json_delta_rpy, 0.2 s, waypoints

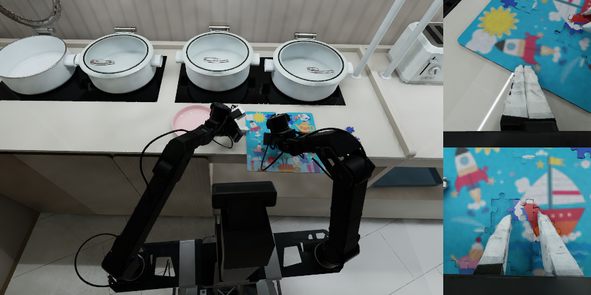R 435 -206 25, 68 -4 -73, -9 -100 -2, 33. L 489 -102 15, 36 -79 -50, -91 -41 -1, 0. Camera -113 44 809, 54 -4 -84, -6 -100 0

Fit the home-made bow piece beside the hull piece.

{"right": {"rotation": {"roll": 0.1, "pitch": -0.3, "yaw": -0.2}, "grip": 0.29}, "left": {"rotation": {"roll": 0.5, "pitch": 0.6, "yaw": 0.4}}}
